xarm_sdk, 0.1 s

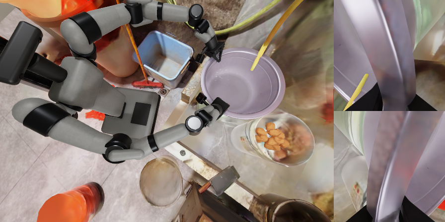R 646 33 480, 49 40 -78, 40 69 61, 17. L 610 312 482, 56 -27 -78, -54 59 -59, 15. Camera 465 -149 1063, -16 21 -97, 98 17 -12
right.set_servo_cartesian([645.7, 33.4, 480.3, 142.0, 10.1, 141.9])
right.set_gripper_position(157)
left.set_servo_cartesian([610.0, 312.2, 481.8, -142.9, 10.8, -129.4])
left.set_gripper_position(137)

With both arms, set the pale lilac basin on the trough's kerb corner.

right.set_servo_cartesian([646.1, 35.7, 499.6, 141.2, 10.6, 142.1])
right.set_gripper_position(0)
left.set_servo_cartesian([611.2, 315.1, 502.2, -142.5, 11.7, -129.4])
left.set_gripper_position(0)
